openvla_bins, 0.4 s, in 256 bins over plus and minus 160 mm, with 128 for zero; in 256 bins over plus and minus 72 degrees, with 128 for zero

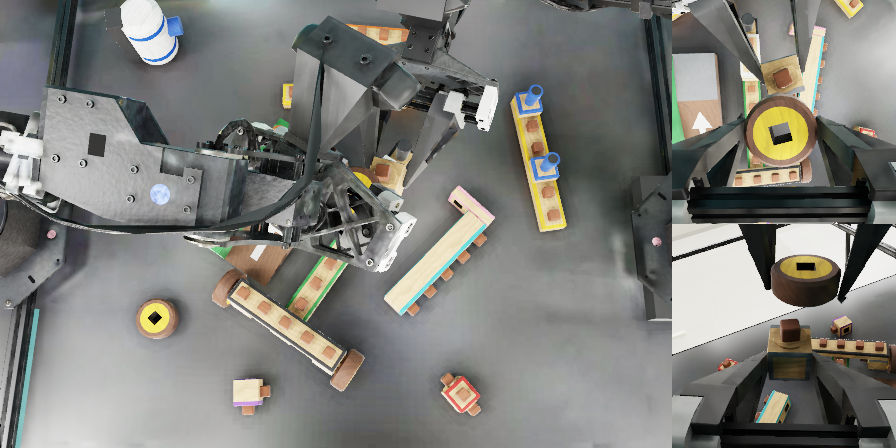R 54 -56 568, -30 95 0, -91 -29 30, 31. L 15 -25 518, 41 -5 91, 79 52 -33, 51. Camera 774, -4 -25 -97

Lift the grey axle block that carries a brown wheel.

128 128 128 128 128 128 0 138 115 128 128 129 128 42
